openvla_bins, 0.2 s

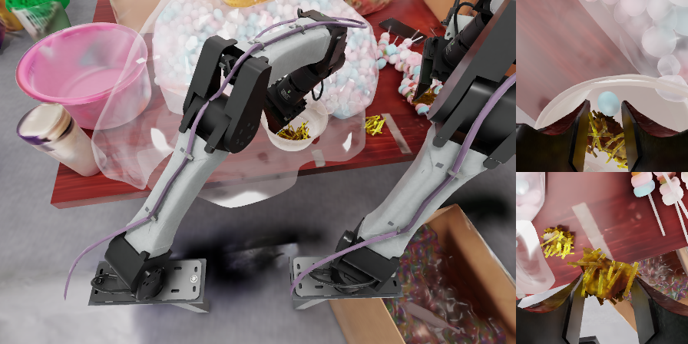R 379 -169 608, 6 20 98, 97 21 -10, 47. L 45 -114 682, -47 33 82, 61 -56 57, 34. Camera 564, 1 -50 -87

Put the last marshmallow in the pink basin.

128 128 128 128 128 128 128 128 128 128 128 128 128 102
